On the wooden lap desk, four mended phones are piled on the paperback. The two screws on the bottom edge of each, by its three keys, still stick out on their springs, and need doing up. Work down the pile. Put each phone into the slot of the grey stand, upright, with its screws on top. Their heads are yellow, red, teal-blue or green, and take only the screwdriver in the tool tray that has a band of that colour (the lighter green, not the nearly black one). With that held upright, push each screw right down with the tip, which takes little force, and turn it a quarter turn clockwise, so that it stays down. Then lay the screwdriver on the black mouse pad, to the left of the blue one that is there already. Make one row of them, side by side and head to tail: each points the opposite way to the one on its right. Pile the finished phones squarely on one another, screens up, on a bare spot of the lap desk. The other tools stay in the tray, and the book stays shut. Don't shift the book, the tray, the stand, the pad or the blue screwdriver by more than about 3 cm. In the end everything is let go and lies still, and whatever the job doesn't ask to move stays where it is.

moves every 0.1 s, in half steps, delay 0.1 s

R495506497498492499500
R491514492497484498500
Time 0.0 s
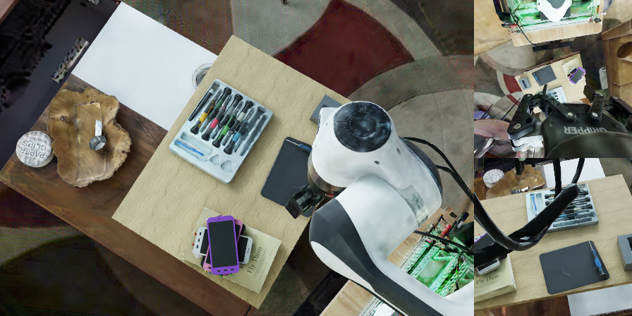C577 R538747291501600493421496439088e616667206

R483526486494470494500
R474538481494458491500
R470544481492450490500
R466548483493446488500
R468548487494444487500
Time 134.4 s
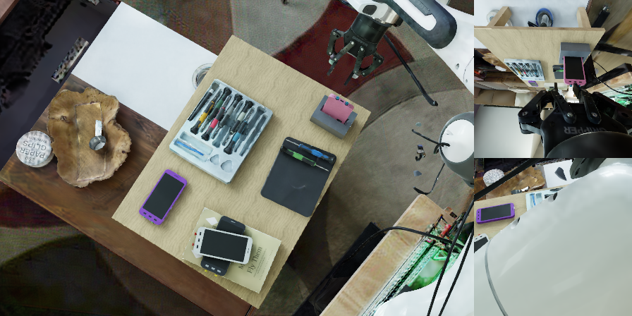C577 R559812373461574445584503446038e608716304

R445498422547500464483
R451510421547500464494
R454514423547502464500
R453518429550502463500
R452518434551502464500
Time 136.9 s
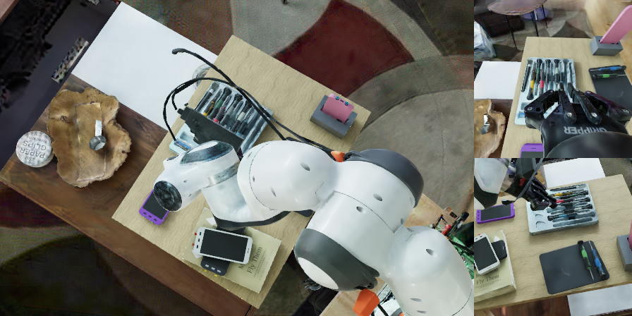C577 R497836344536574557585500447017e543697274

R502534494505500496500
R505530492
R510528492
R512530493
R513530491501502498500
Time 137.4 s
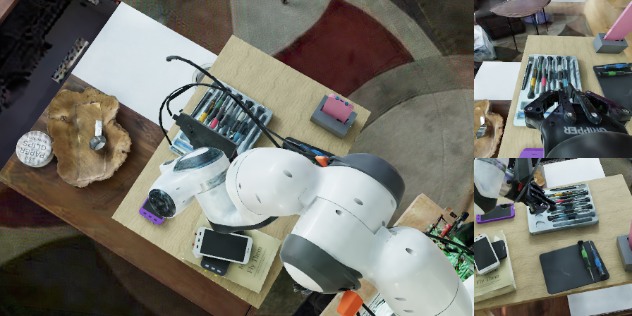C577 R495841345537571560585500447017e539702274

R514532490
R512526489
R512520489
R514514490
R514512490
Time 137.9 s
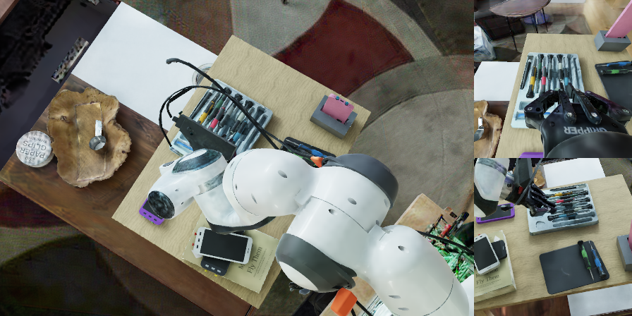C577 R494844345538571560585500447017e537704274

R516512489
R514510490
R512508489
R508504491
R504500493
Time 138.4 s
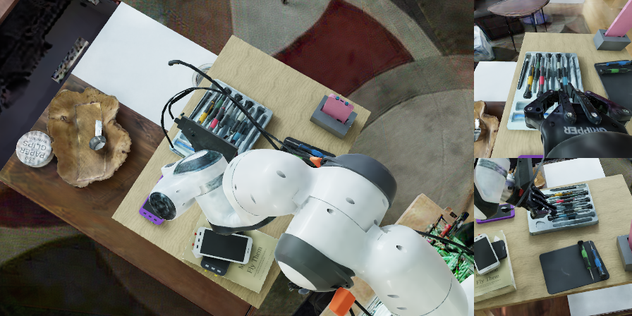C577 R496845344538570560584500446017e537705274

R502498497
R501496498
R500496500
R498496499
R498496499
R498496499
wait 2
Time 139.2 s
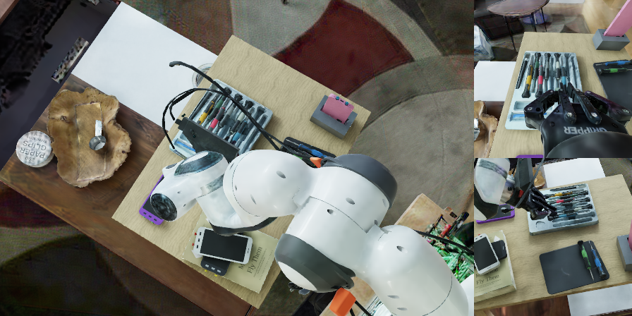C577 R496845343538570560584500446017e537705274

hold
hold
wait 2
R506506506
R511512512
R511512512
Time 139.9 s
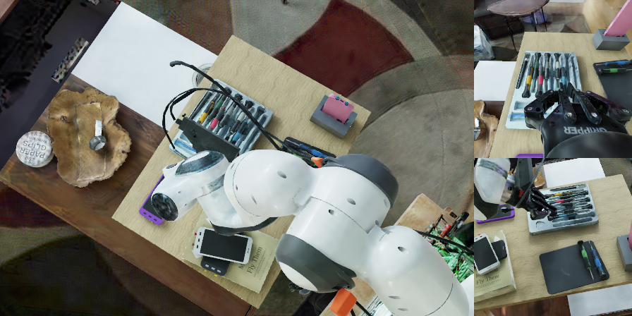C577 R496845344538571560585500447017e537704274

R510518511
R506524509
R503526507
R501530506
R500532504
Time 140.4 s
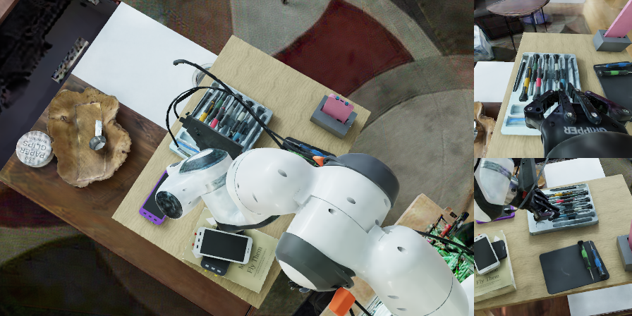C577 R498846345538571560585500447017e538705274

R497532505
R494530506
R493528507
R492526509
R491522511
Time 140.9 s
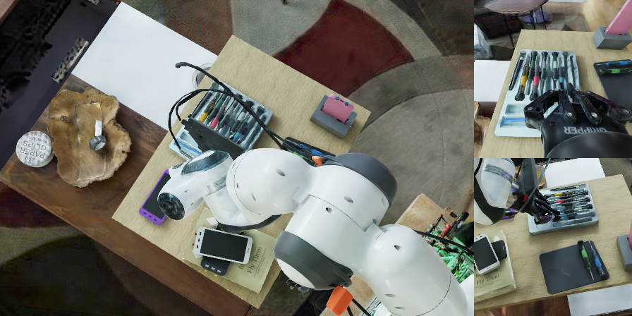C577 R499848344538571560585499447017e537706275

R491522511
R491522511
R491522511
R492520509
R493514507
R495506504
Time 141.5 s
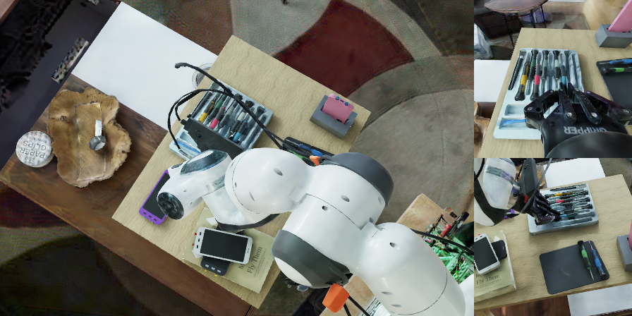C577 R498850345538571560585500447017e536708275

R499506502
R501506498
R502506497
R502506497
R502506497
R502506497
R502506497
R502506497
R502506497
R502506497
R501502498500500500484
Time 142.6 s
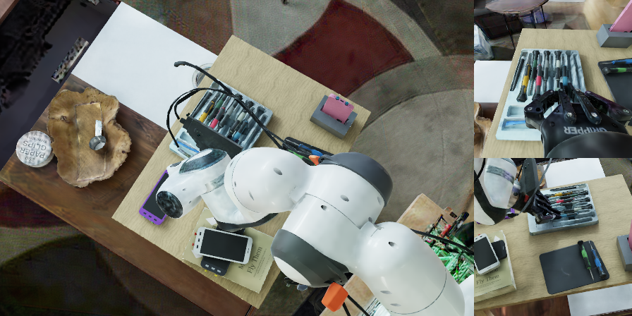C577 R498850346538571560585500447017e536708276

R501500498500500500484
R501500498500498500487
R500500496500500500490
R500496496500500500490
R500492496499500502490
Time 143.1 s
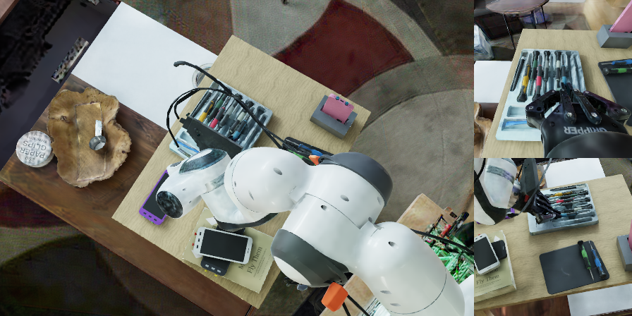C577 R498850346538570560585500447011e536708276

R500480496
R500466496
R500454496
R500442496
R502444494
R505450492
R510460488
R512466484
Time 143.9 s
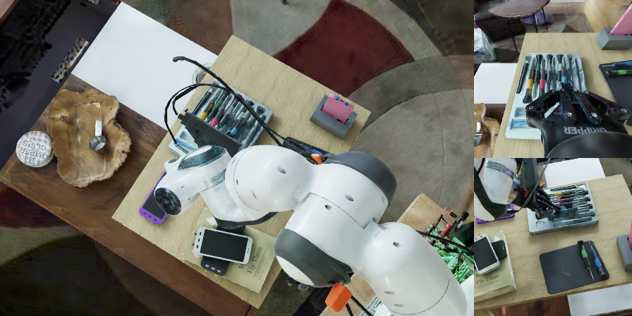C577 R496847348536571561584502447011e537706276

R512470484
R510476488
R508486491
R505494496
hold
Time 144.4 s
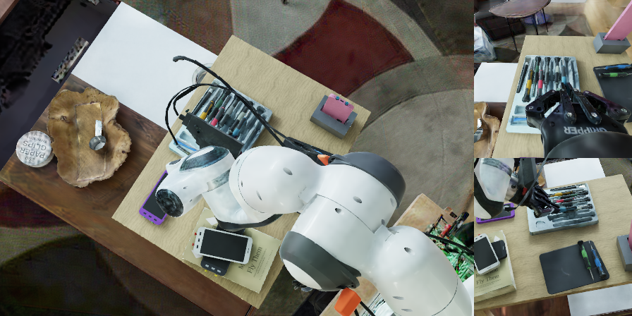C577 R498843346536571560585501447011e539702274

R499504502
R498506503
R498504503
R498504503
R498504503
R498504503
R498504503
R498504503
R507486507494500501490
R517466511490500505490
R537438517477498514490
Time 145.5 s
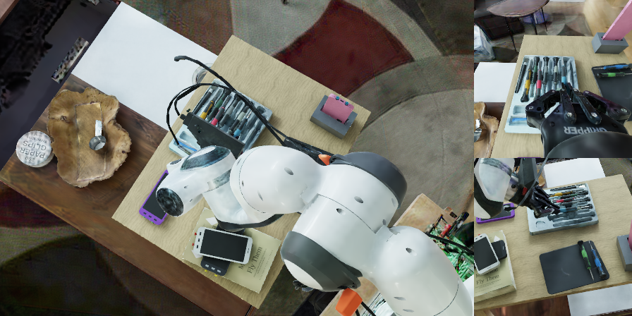C577 R499842346537572559585500447011e541701275

R553412517466498523490
R573396516457496530490
R583386511455496533490
R586388503455496533490
R583394496456494531490
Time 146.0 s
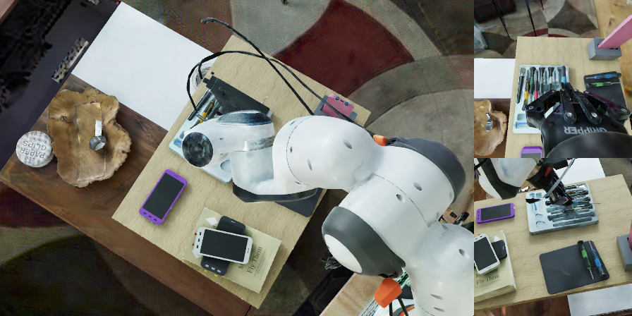C577 R509829353528587540584498446011e557689277

R578402493456494531490
R575406494458494532490
R573410497459494531490
R574412502462494530490
R579416503459494526490
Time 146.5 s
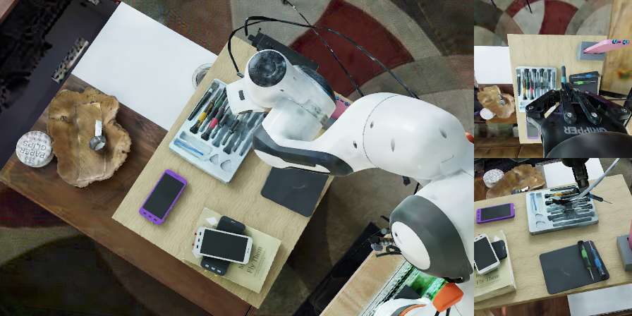C577 R523812355508599510584499446011e577678275

R578418505458494525490
R573418511458494525490
R570420516457494527490
R568424520457496527490
R566430523456496529490
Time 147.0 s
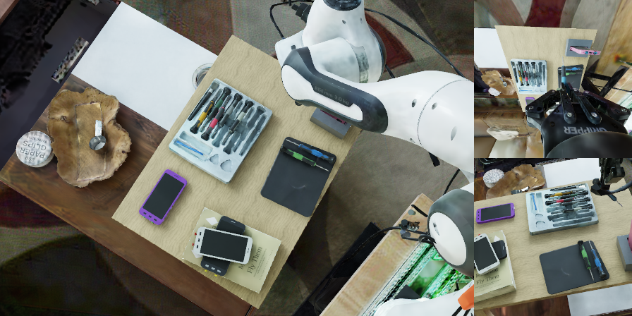C577 R539797357491598482586498448011e589675274

R563440528456496529490
R562448533453498529490
R563460535454498527490
R559472538457498527490
R547486535465500521490
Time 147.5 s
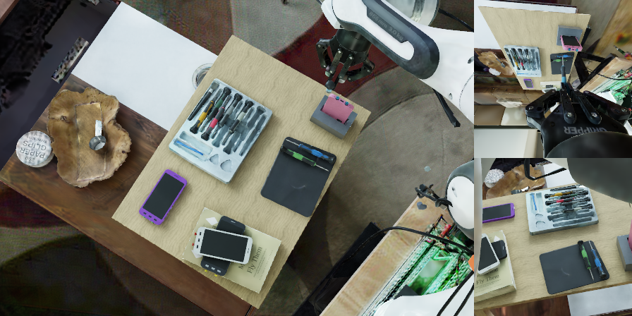C577 R553784359476586455587498451011e597682282

R539502532470500517490
R532510528474500514490
R528512523478500512490
R522512521483500508490
R517514518490500505490
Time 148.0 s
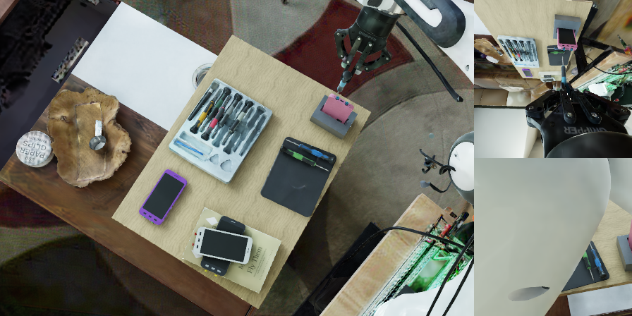C577 R560784362467573440588500452011e603694293

R512516515493500500490
R511518509
R510518506
R508514505
R508514505
